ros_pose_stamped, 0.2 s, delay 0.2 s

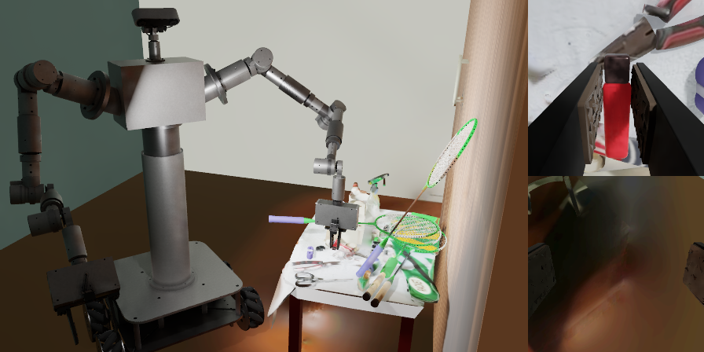R 736 -418 204, 74 -1 -67, 0 -100 1, 78. L 504 464 80, 0 -1 -100, -78 -62 0, 16. Base. Camera 1704 -542 910, -81 48 -34, 51 86 0
right_pose: {position: {x: 0.7361, y: -0.4179, z: 0.2036}, orientation: {x: 0.915, y: 0.002, z: 0.404, w: 0.006}}
right_gripper: {position: 0.0779}
left_pose: {position: {x: 0.5045, y: 0.4645, z: 0.0798}, orientation: {x: 0.901, y: -0.434, z: 0.004, w: 0.003}}
left_gripper: {position: 0.0159}
base: {forward: 0.0000, left: 0.0000, turn_left: 0.000}

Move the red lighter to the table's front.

right_pose: {position: {x: 0.7361, y: -0.4179, z: 0.2038}, orientation: {x: 0.915, y: 0.002, z: 0.404, w: 0.006}}
right_gripper: {position: 0.0772}
left_pose: {position: {x: 0.4267, y: 0.4003, z: 0.0791}, orientation: {x: 0.901, y: -0.433, z: 0.003, w: 0.001}}
left_gripper: {position: 0.0068}
